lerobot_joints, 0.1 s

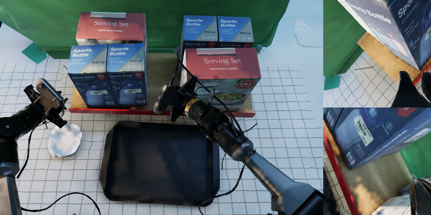R joints 40 89 -78 -18 24 -24, 390 -14 290, 73 44 -52, 68 -43 60, 0. L joints 22 72 -62 -45 49 96, 362 318 277, 76 -25 -60, -59 -66 -47, 19. Camera -2 6 964, 44 1 -90, 1 -100 0
{"right_j1.pos": 39.6, "right_j2.pos": 89.1, "right_j3.pos": -77.7, "right_j4.pos": -17.6, "right_j5.pos": 24.0, "right_j6.pos": -24.0, "right_grip.pos": 0, "left_j1.pos": 22.4, "left_j2.pos": 72.1, "left_j3.pos": -62.5, "left_j4.pos": -45.3, "left_j5.pos": 48.7, "left_j6.pos": 96.1, "left_grip.pos": 19}

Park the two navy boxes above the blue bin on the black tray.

{"right_j1.pos": 41.1, "right_j2.pos": 93.5, "right_j3.pos": -83.7, "right_j4.pos": -18.1, "right_j5.pos": 26.2, "right_j6.pos": -24.0, "right_grip.pos": 0, "left_j1.pos": 24.5, "left_j2.pos": 75.5, "left_j3.pos": -65.7, "left_j4.pos": -51.2, "left_j5.pos": 52.3, "left_j6.pos": 103.0, "left_grip.pos": 20}
